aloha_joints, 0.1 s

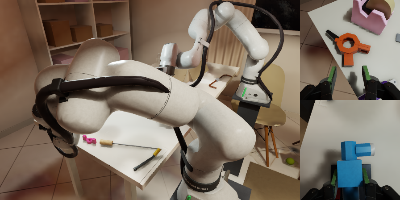R joints 8 47 50 -109 -25 156 -39, 361 128 106, -11 45 -88, 96 27 2, 42. L joints -128 -58 132 -109 -7 180 70, 741 529 50, 59 -39 -71, -52 -85 3, 48. Camera -104 936 642, 49 -73 -48, -83 -55 -1
[-2.236, -1.013, 2.300, -1.902, -0.120, 3.144, 1.221, 0.56, 0.138, 0.814, 0.881, -1.899, -0.434, 2.724, -0.684, 0.48]

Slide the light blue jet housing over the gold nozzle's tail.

[-2.236, -1.013, 2.300, -1.902, -0.120, 3.143, 1.221, 0.57, 0.161, 0.771, 0.821, -1.906, -0.443, 2.688, -0.627, 0.01]
